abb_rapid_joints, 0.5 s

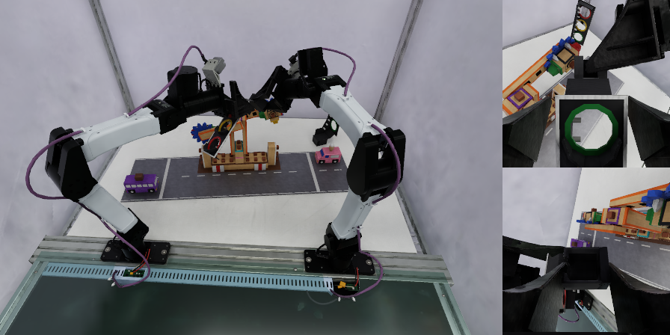R joints 21 84 88 -30 -28 45, 349 -61 339, 57 72 -39, 22 -59 -78, 48. L joints -41 75 70 -1 8 -15, 311 -3 346, 65 -75 -11, -70 -66 28, 87. Camera -459 -83 819, 72 5 -69, 6 -100 -1
T_ROB_R: MoveAbsJ [21.2,83.9,88.3,-30.0,-27.6,44.8], vmax, fine, tool0;
T_ROB_R: g_MoveTo 48.3;
T_ROB_L: MoveAbsJ [-40.7,75.1,69.6,-0.9,8.1,-15.1], vmax, fine, tool0;
T_ROB_L: g_MoveTo 87.4;

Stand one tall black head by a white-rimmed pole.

T_ROB_R: MoveAbsJ [21.2,83.9,88.3,-29.9,-27.6,44.8], vmax, fine, tool0;
T_ROB_R: g_MoveTo 3.7;
T_ROB_L: MoveAbsJ [-40.8,74.8,70.1,0.2,8.0,-15.2], vmax, fine, tool0;
T_ROB_L: g_MoveTo 87.6;
